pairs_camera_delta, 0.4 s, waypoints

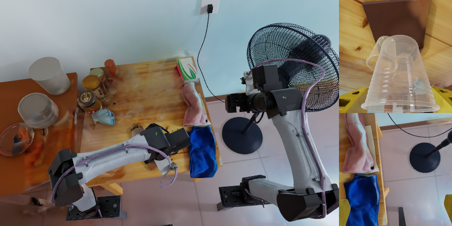R 271 -36 759, -3 -3 100, 100 -7 3, 94. L -62 135 809, -17 11 98, -81 55 -20, 60. Camera 903, -2 -49 -87

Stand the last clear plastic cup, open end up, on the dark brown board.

R: position x=+0 y=+0 z=+0 grip=+1 | L: position x=-12 y=+2 z=-6 rotation rx=+0.5 ry=-4.0 rz=+3.1 grip=-5
